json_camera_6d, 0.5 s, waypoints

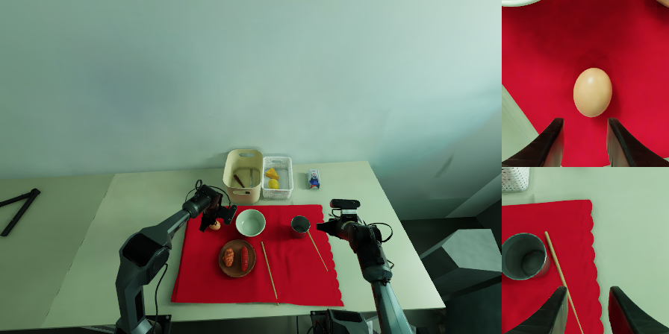R 294 199 751, 8 13 99, 99 5 -9, 31. L -157 213 920, -7 52 85, -39 77 -50, 33. Camera 920, -3 -66 -75
{"right": {"position": [0.294, 0.199, 0.751], "rotation": [0.065, -0.990, 0.126, 0.994, 0.054, -0.091], "gripper": 0.031}, "left": {"position": [-0.157, 0.213, 0.920], "rotation": [0.919, 0.364, -0.150, -0.388, 0.772, -0.503], "gripper": 0.033}}

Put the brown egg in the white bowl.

{"right": {"position": [0.295, 0.199, 0.752], "rotation": [0.067, -0.990, 0.126, 0.994, 0.055, -0.091], "gripper": 0.032}, "left": {"position": [-0.160, 0.229, 0.935], "rotation": [0.926, 0.346, -0.153, -0.373, 0.769, -0.520], "gripper": 0.034}}
